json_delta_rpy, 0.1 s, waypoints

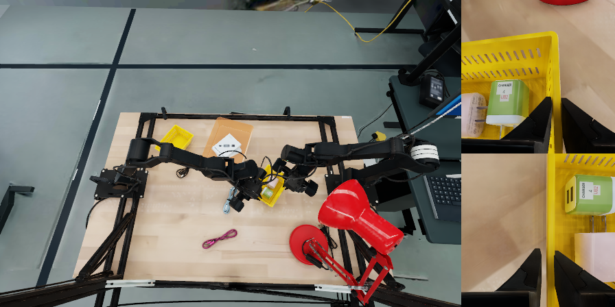R -5 -202 75, -27 33 -91, 57 81 13, 6. L -56 -89 76, -32 -65 -69, -80 57 -17, 6. Camera -262 14 928, 42 1 -91, 2 -100 0

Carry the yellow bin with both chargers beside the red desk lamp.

{"right": {"position": {"x": -12.5, "y": 5.5, "z": -0.8}, "rotation": {"roll": 0.6, "pitch": -0.7, "yaw": 0.1}, "grip": 0.00}, "left": {"position": {"x": -13.1, "y": 5.0, "z": -0.9}, "rotation": {"roll": -0.3, "pitch": 0.4, "yaw": 0.3}, "grip": 0.00}}
